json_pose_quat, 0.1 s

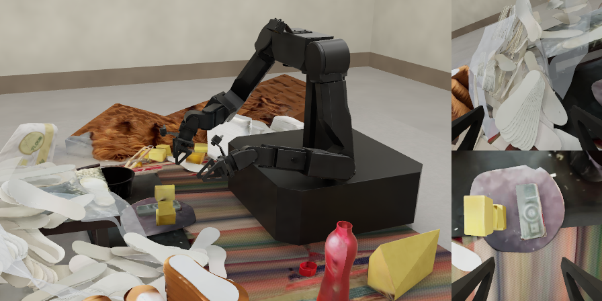R 432 -170 232, 38 -4 -92, -15 -99 -2, 76. L 448 219 311, 94 -1 -33, -11 -95 -29, 99. Camera 909 1684 962, -32 -88 -34, -94 35 0
{"right": {"position": [0.432, -0.170, 0.232], "rotation": [0.007, 0.978, -0.076, 0.194], "gripper": 0.076}, "left": {"position": [0.448, 0.219, 0.311], "rotation": [0.085, -0.805, 0.132, -0.573], "gripper": 0.099}}

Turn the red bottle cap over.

{"right": {"position": [0.436, -0.171, 0.236], "rotation": [0.010, 0.977, -0.073, 0.201], "gripper": 0.077}}
